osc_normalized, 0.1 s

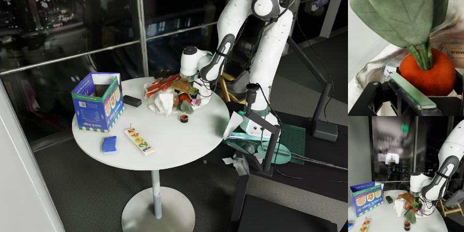R 403 31 54, 16 -19 -97, 99 5 15, 72. Camera -122 1255 873, 36 -73 -58, -90 -44 -1

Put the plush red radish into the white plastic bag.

[0.000, 0.000, 0.000, 0.000, 0.000, 0.000, 0.27]
